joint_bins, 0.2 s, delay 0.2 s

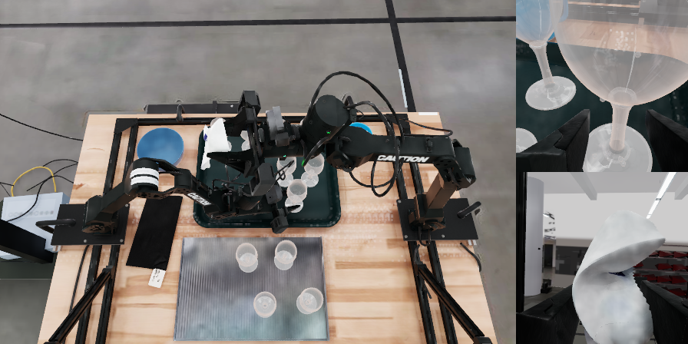R joints -2 101 104 14 -12 1, -12 85 536, -16 95 27, 99 16 4, 39. L joints 5 133 62 51 -8 -3, 69 -96 42, 21 -91 -35, -97 -23 0, 38. Camera -302 4 1047, 42 1 -91, -1 -100 -1

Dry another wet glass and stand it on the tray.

128 128 128 128 128 128 112 128 128 128 128 128 128 127
